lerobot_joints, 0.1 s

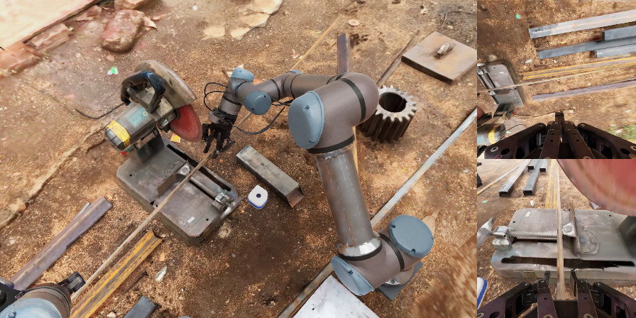R joints 77 -48 86 -111 -55 63, 673 -193 116, -10 61 -79, 99 17 0, 35. L joints 73 -127 111 -104 -81 -14, 371 398 549, 52 0 -85, -1 100 0, 0. Camera 0 272 1277, 42 -37 -83, -67 -74 0
{"right_j1.pos": 76.9, "right_j2.pos": -48.1, "right_j3.pos": 86.2, "right_j4.pos": -111.3, "right_j5.pos": -54.8, "right_j6.pos": 62.8, "right_grip.pos": 40, "left_j1.pos": 73.1, "left_j2.pos": -127.4, "left_j3.pos": 111.4, "left_j4.pos": -103.5, "left_j5.pos": -81.4, "left_j6.pos": -14.3, "left_grip.pos": 0}

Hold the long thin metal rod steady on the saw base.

{"right_j1.pos": 77.1, "right_j2.pos": -47.9, "right_j3.pos": 86.5, "right_j4.pos": -112.0, "right_j5.pos": -54.7, "right_j6.pos": 63.1, "right_grip.pos": 40, "left_j1.pos": 73.1, "left_j2.pos": -127.4, "left_j3.pos": 111.4, "left_j4.pos": -103.5, "left_j5.pos": -81.4, "left_j6.pos": -14.3, "left_grip.pos": 0}
